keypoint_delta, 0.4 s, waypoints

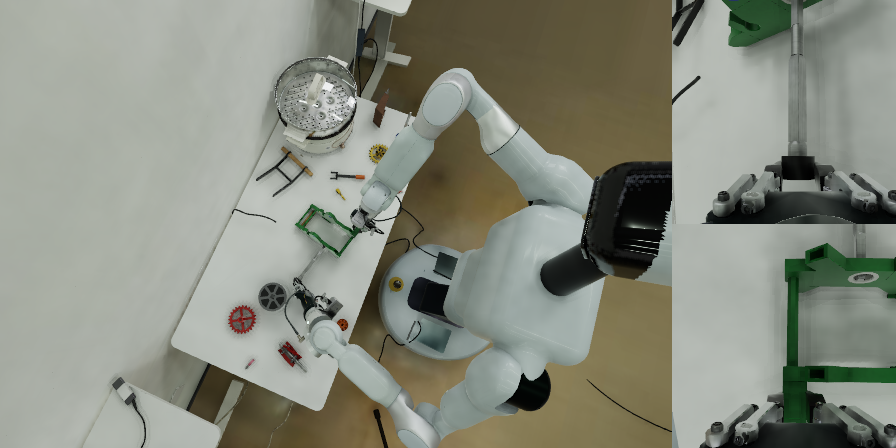R 75 1292 281, -17 97 -18, -79 -2 61, 20. L -144 1288 89, -38 71 59, 58 68 -45, 28. Camera 1336, 0 97 23, 100 0 0

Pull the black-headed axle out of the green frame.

R500500500485500512516500488 L489499487483481511515519486
